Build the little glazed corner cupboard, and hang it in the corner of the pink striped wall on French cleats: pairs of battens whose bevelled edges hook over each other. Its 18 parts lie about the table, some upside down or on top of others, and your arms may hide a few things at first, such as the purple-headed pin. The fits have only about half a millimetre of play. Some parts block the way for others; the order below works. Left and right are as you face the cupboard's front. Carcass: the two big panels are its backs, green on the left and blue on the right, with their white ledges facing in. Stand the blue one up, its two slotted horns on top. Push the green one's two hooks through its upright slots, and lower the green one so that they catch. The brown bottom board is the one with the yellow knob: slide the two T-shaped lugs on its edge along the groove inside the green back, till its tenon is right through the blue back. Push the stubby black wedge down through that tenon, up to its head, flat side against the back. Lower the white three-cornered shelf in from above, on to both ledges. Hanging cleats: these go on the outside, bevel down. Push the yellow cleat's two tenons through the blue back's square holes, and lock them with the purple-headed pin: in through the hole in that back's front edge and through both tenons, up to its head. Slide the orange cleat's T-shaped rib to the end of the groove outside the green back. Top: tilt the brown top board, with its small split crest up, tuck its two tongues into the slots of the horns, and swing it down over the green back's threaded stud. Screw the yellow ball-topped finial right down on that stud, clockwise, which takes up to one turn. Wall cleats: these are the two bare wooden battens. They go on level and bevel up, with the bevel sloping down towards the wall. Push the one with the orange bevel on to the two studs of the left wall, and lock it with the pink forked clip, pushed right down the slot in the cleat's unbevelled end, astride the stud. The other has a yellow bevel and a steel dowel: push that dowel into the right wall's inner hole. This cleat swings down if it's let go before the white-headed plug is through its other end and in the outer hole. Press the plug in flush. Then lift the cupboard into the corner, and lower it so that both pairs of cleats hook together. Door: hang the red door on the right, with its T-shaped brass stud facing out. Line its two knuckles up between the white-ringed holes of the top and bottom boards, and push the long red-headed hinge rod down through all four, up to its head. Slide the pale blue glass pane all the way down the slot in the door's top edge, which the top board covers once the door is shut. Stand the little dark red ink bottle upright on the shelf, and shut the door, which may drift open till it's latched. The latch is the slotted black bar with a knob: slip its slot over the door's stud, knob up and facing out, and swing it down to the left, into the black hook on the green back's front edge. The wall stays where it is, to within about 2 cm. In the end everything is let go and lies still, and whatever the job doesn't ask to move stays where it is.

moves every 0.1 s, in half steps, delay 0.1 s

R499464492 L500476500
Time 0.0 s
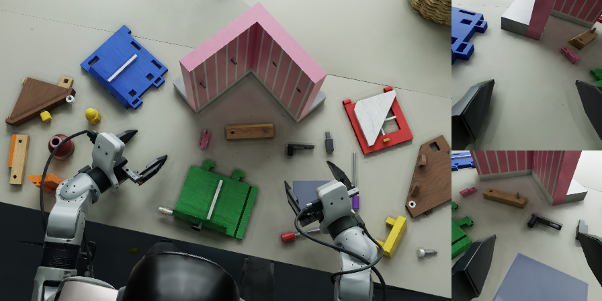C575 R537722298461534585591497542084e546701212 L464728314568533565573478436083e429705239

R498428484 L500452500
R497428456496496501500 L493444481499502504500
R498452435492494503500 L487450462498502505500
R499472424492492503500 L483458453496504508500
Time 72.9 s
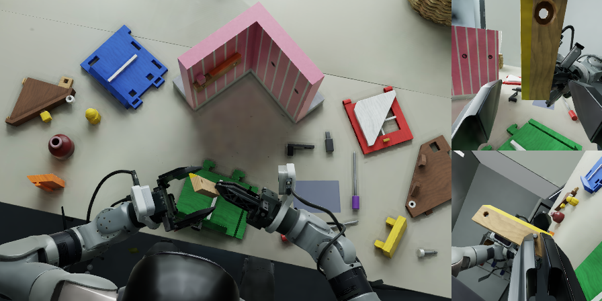C575 R495701288412483545509586550005e556696227 L493699286591472531531494405067e418693254

hold
L502498499501500497460
L500498500499500498460
L500500500500500500460
L498500501500498500465
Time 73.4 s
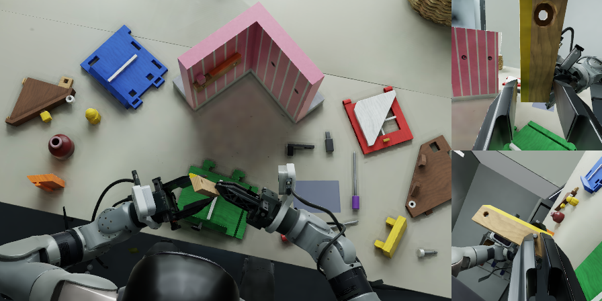C575 R495701288412483545509586550005e556696227 L493699287590471531531494405030e419693254

L499500498500500500470
L499500498500500500470
L499500498500500500470
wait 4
R502502499500502500536
R500502500500502500536
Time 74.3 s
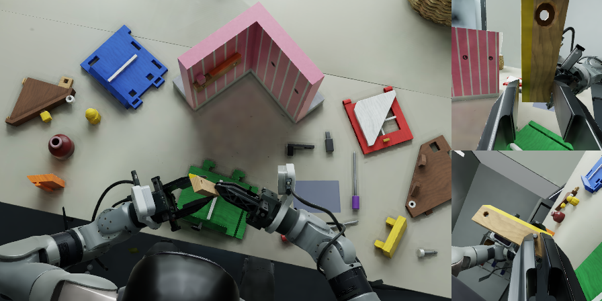C575 R495701288412483545509586550009e555696227 L493699286590471532531494405030e419693254

R500500500500500500527
R500500500500500500507
hold
hold
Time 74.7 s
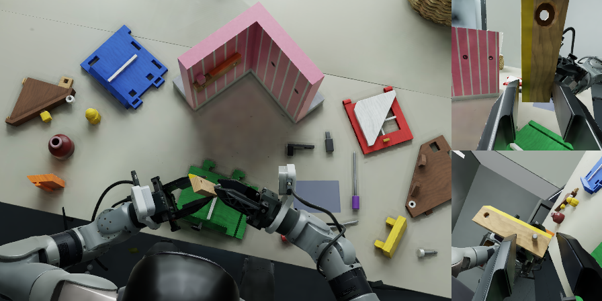C575 R496701288413483546509586550040e556696227 L493699286590471532531494405030e418693254

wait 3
R512504492
R524506485500498500500
R530504483
R520502491
R516502492
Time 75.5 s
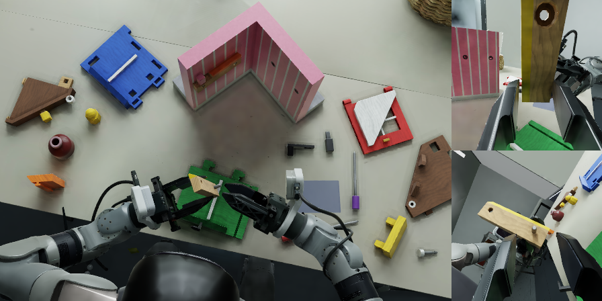C575 R499702286412483545508587549040e557694225 L493699286590471532531494405030e418693254

R514504493
R518506491
R516504492
R516504492
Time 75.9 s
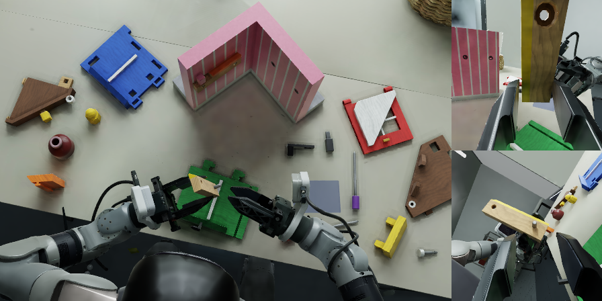C575 R502702285412482545508587549040e558693224 L493699286590471532531494405030e418693254

R516504492
R513504495
R510502499e495506493
R504502501e494506496
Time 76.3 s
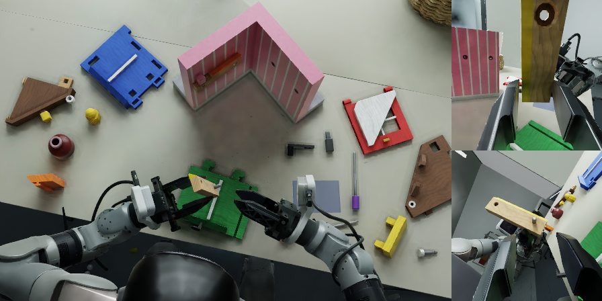C575 R504702283412482545508586550040e558692223 L493699286590471532531494405030e418693254

hold
hold
hold
hold
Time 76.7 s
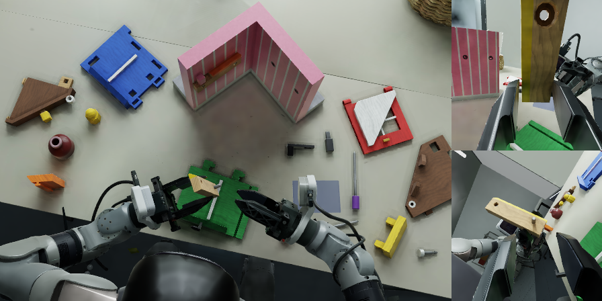C575 R504702283412482545508587550040e558693222 L493699286590471532531494405030e418693254

hold
R529506492502502495508 L503500509508496506490
R558510484504504492508 L507500519515494512490
R578512481507506489505 L509500525521492518490
R581508484509506484500 L507504527522492520490
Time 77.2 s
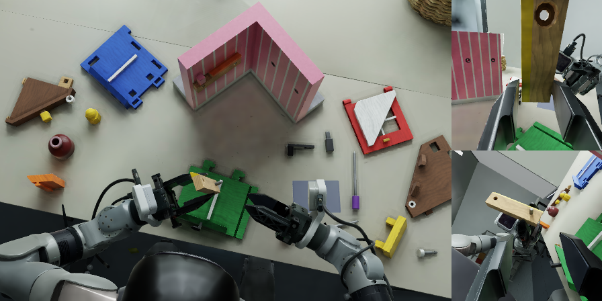C575 R510704281412485546511586550047e560690220 L494699288591472532533500406030e419693255

R581508484511506477500 L507502527524492521490
R577508483512504474500 L509502525522492520490
R577508483515504471500 L509502531525490523490
R581508484518504466500 L510500535530488524490
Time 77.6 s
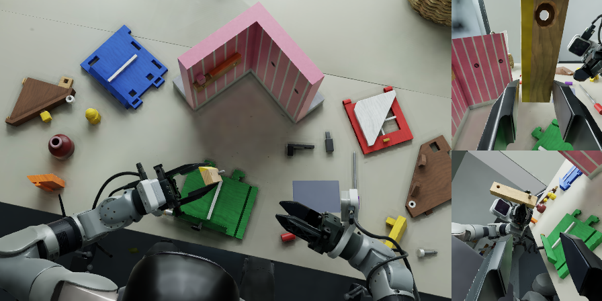C575 R523706278412493547523581554047e563684217 L495699292592478533537516408030e419691257

R558506490512504474500 L507500527521490518490
R554504491513504472500 L507502527522490520490
R557504488514502467500 L509500533527490522490
R569508486517502458500 L510498541533488527490
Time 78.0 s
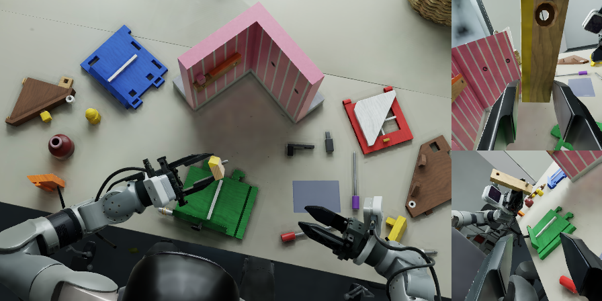C575 R535707275412506548538570560047e565679215 L498699298593485535538536415030e419690260

R568506489519500457500 L511500543535486528490
R566508489519498457500 L509500543533486528490
R564508490518496455500 L510498545535486528490
R560508489516496456500 L510498545535486528490
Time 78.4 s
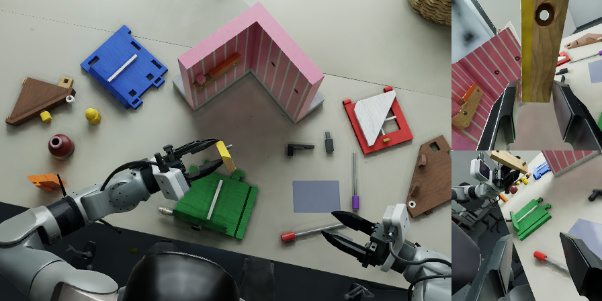C575 R546709273415522548552552568047e566674214 L500699304592493539535558426030e420688263

R557508488514494455500 L510498545535484528490
R555508489514492455500 L510496545535484526490
R556508491514492455500 L510496547535484526490
R555510489512490456500 L508494548537484525490
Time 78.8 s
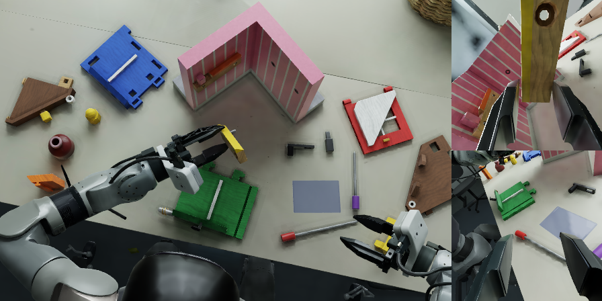C575 R554710270420540546559533574047e567671214 L502699310590500544529576442030e422688267

R554510490510490456500 L508496548537484527490
R552510490508488457500 L508496546535486528490
R552508490508486457500 L510498545535486528490
R550508491506486456500 L508498546535486528490
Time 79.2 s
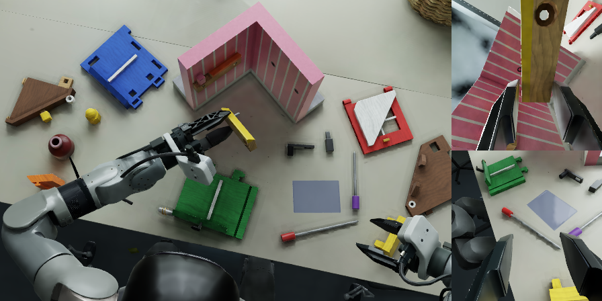C575 R561712268428555541557515581047e567669215 L504699317586503551519590461030e425687270

R550510491506486456500 L507500549536484530490
R548508492506484456500 L505498549536484530490
R550510491504484456500 L505496549535484528490
R550510491501484455500e504474511 L505496551537484527490
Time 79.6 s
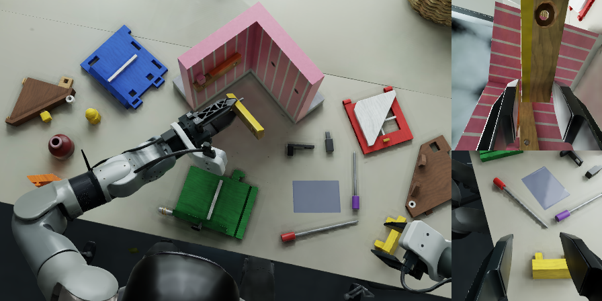C575 R567714266437569536551501586047e567667216 L506699323582506556508597478030e428687273

R548510492499484456500e502472512 L505496551537482527490
R545512488495484457500 L501496538526486519490
R543514489494484460500 L495494523514492510490
R543512491492482460500 L494492513505496502490
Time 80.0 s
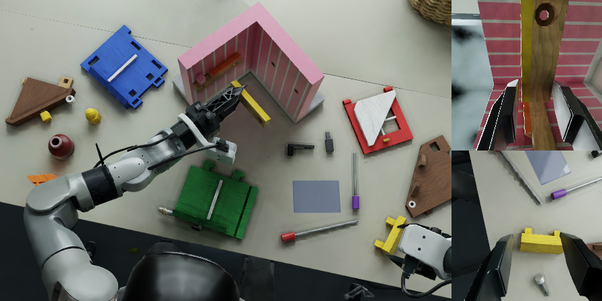C575 R575716265455585528538490592047e568663218 L508700329578507563495600495030e432687276

R543512491492482460500 L497490510
R544514487490482459500 L497488510
R543514485487482458500 L497488510
R540512488486482460500 L497490510
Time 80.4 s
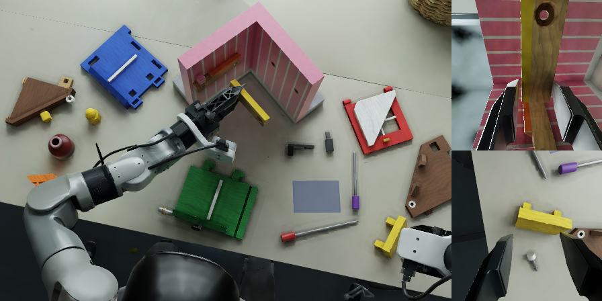C575 R580718263470593520526488596047e568661219 L508700329577507563495600495030e432687276

R541512490486484460500 L498492507
R541512490485486463500 L498494505
R536510489486488467500 L499496503
R533508491488490472500
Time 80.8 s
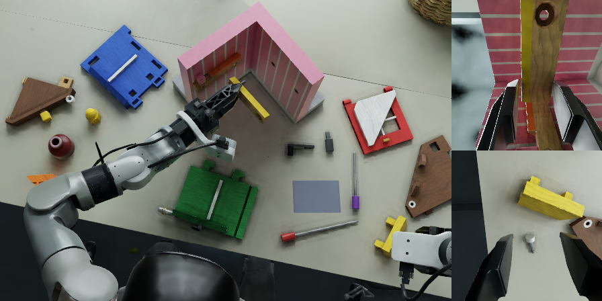C575 R586721262490599509510492599047e568660220 L507699330577507564495600496030e432687276

R523504492491496482500
R522502496492496484500
R521504495491496482500
R525504493491494480500
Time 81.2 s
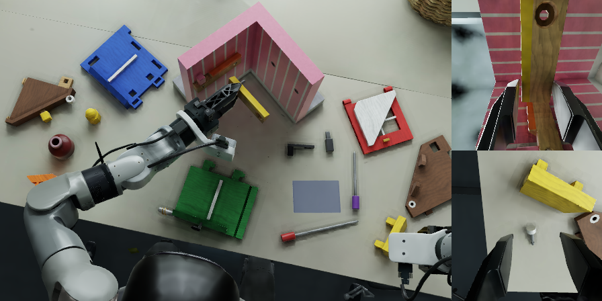C575 R588722262499600505505495600047e568660221 L507699330577506564495600496030e432687276

R526504491488496479500
R520500495493498486500
R513500495497500492500
R509498497
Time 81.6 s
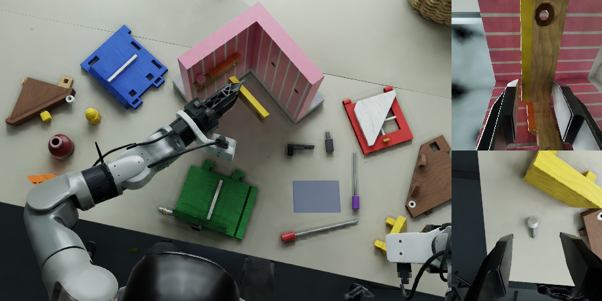C575 R590723261506600500502500600047e568661221 L507699330577506564495600496030e432687276

R510496499
R510496499
R510496499
R509496501
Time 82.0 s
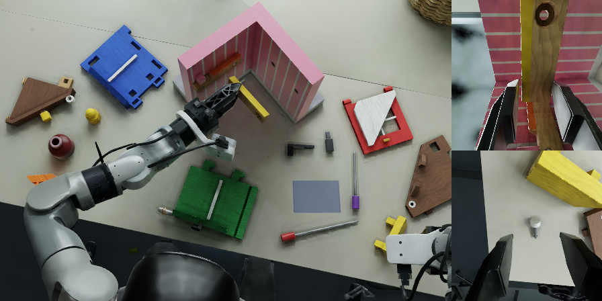C575 R590723260507600500502500600047e568661221 L507699330577506564495600496030e432687276

R506496500
R503498501
hold
hold
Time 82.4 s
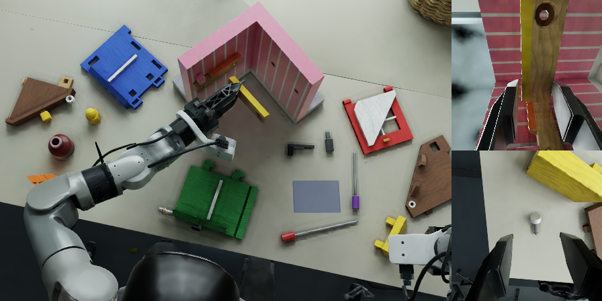C575 R591723260508600500502500600047e568661221 L507699330577506564495600496030e432687276

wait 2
R502516499
R504528501499498498500
R506530498
R505528496
R503524497
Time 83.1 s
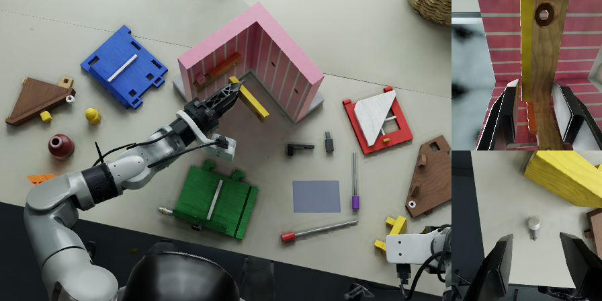C575 R591727261508600500502499600047e568664221 L507699330577506564495600496030e432687276

R502522499
R503518497
R501518497
R501514497
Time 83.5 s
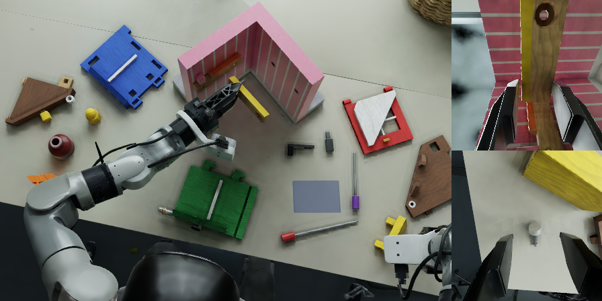C575 R592730261509600500502500600047e568666222 L507699330577506564495600496030e432687276

R501514497
R502516499
R499514498
R499508498
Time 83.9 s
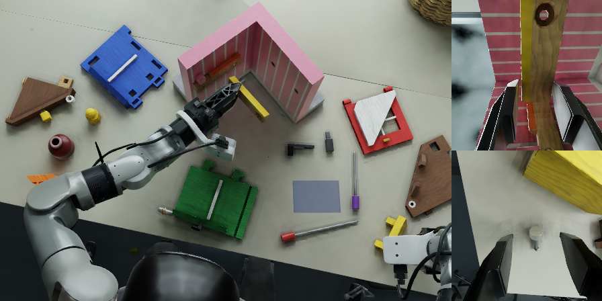C575 R592732261509600500502500600047e568668222 L507699330577506564495600496030e432687276

hold
hold
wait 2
R499502498499500498460
R500500500500500500460
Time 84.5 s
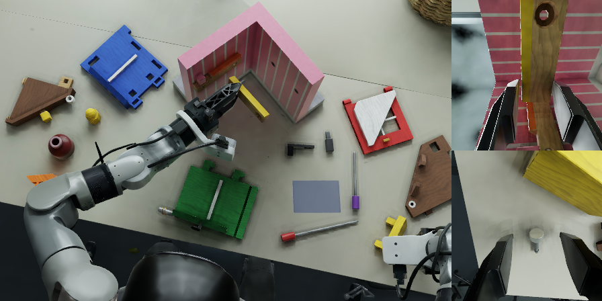C575 R592733260509600500502500600040e568668222 L507699330577506564495600496030e432687276

R500500500500500500466
R500500500500500500486
R500500500500500500487
R498500501500498500487
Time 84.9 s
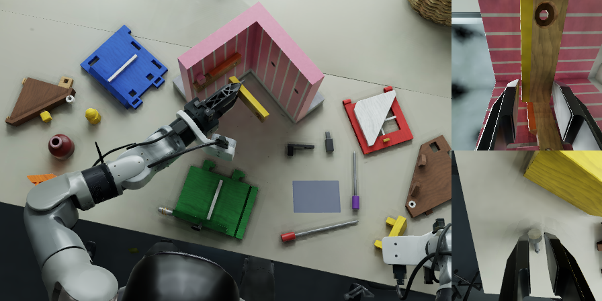C575 R592733260509600500502500600014e568668222 L507699330577506564495600496030e433687277

R500500500500500500487
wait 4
R499490504 L526504514502506493490
R499480509 L552510528504514488490
R499482509 L543514525503512490490
R496480514 L535520526497506499490
R495476517504500501490 L536512530
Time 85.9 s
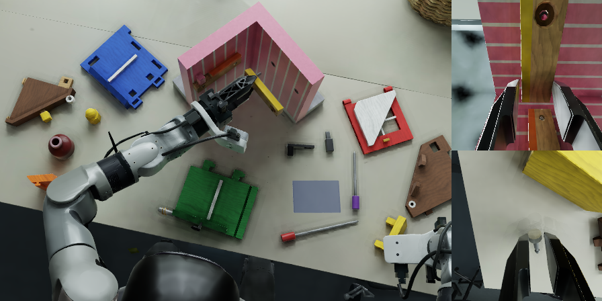C575 R592731261510600499501501600014e568667223 L514699334580500560500600500030e440688280

R486456533510498503490 L533508522
R477440544514498504490 L511512513
R479452537511498502490 L499510503
R470458540514498504490 L503504497
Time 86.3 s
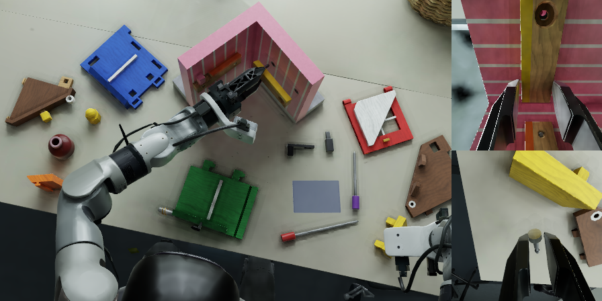C575 R590723266509599504500496600014e569664223 L518699338580501560499600500030e445687281

R460458548519496506490 L505504496
R452448557524496507490 L505504496
R444454558526494508490 L503502497
R438462560529494509490
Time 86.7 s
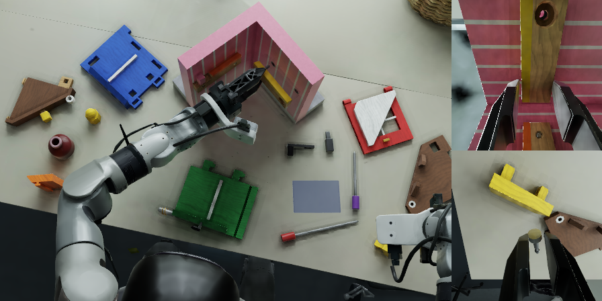C575 R584717272507599512498488599014e568661222 L518700338580501560499600499030e445688281

R440468557529494509490
R438470558531492510490
R435472557535492509490
R445478547528492507490
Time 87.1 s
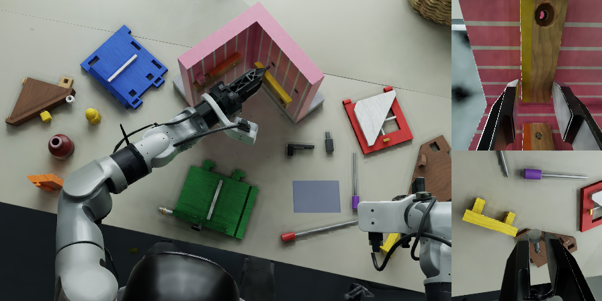C575 R573712282500595530494470595014e568660222 L518700338581501559500600499030e445687281

R443478548532492508490
R438480552535492509490
R449484541528492507490
R448484544532492508490
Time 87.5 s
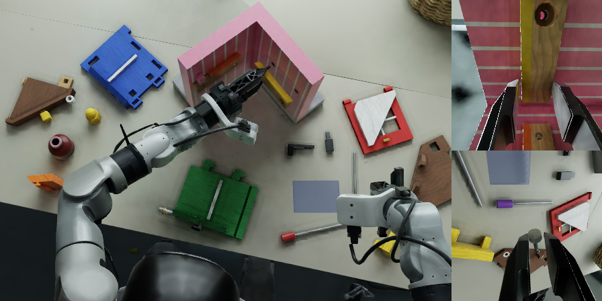C575 R562710290493589546492454588014e568662221 L518700337581501559500600499030e445687281

R444484545537492508490
R434486549542490511490
R435482551544488510490
R438484547543488508490
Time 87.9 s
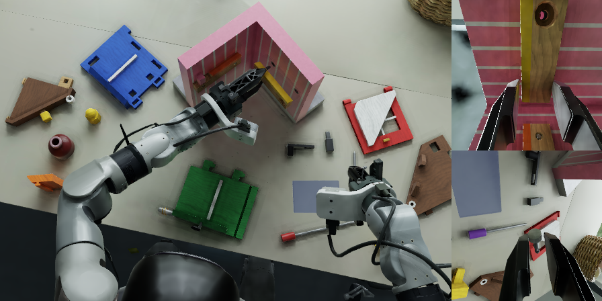C575 R553709297486576563492435576014e568667222 L518700337581501559500600499030e445687281

R440484547543488508490
R443484543543490508490
R444484541543488508490
R446482538543488508490
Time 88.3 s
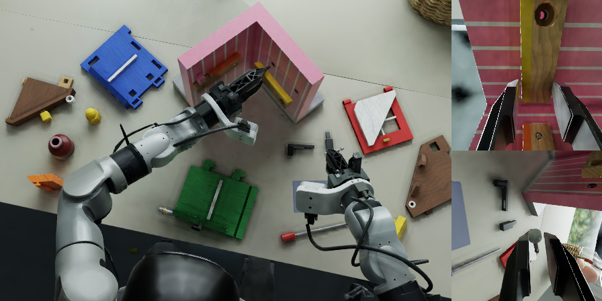C575 R543707305478557579493418557014e567676223 L518700337581501559500600499030e445687281

R446480538544488510490
R449480537544488510490
R453482534541488509490
R467486520527490505490
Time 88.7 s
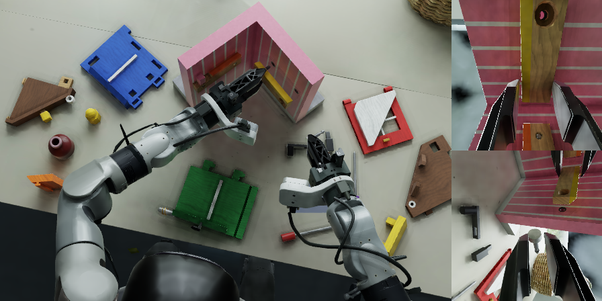C575 R535704311470535589496406535014e564684225 L518700337581501559500600499030e445687281

R470486517525492506490
R472482516527492505490
R469482520528492507490
R477486512520492503490
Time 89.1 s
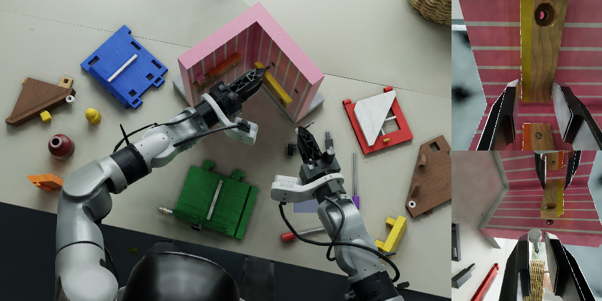C575 R531703314466521592498402521014e562688227 L518700337581501559500600499030e445687281

R478486510517494505490
R480486509517494505490
R477484512519494506490
R479484512518494504490
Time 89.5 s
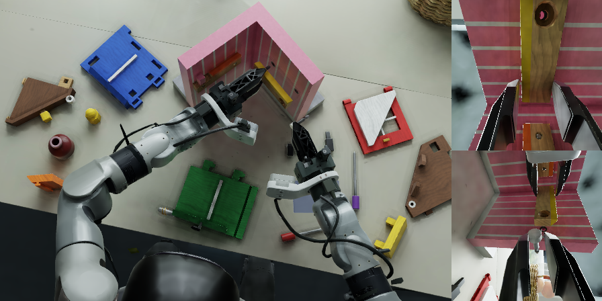C575 R530703316464514592499401514014e560690228 L518700337581501559500600499030e445687281

R476484511518492504490
R481484507514494504490
R484488503510496503490
R488488502506496504490
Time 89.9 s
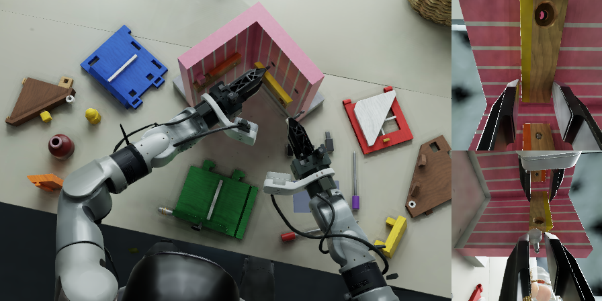C575 R528702317462506592500400507014e559691230 L518700337581501559500600499030e445687281

R488488502503496503490
R490490501
R490488501
R492490501
